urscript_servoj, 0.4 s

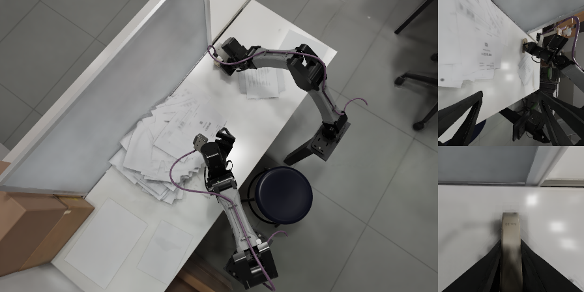R joints 1 136 96 -16 1 0, 570 -306 21, 55 -1 -83, 0 -100 1, 22. L joints -33 91 62 -12 20 -54, 343 26 194, 41 -66 -63, 3 -68 74, 88. Camera 204 217 1166, 13 -17 -98, -80 -60 0
servoj([0.0105, 2.3781, 1.6687, -0.2758, 0.0153, 0.0026]) # right
rq_move(191) # right
servoj([-0.5704, 1.5909, 1.0750, -0.2115, 0.3411, -0.9422]) # left
rq_move(6) # left

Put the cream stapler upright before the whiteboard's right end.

servoj([-0.0021, 2.3952, 1.6802, -0.2511, 0.0032, -0.0051]) # right
rq_move(113) # right
rq_move(0) # left
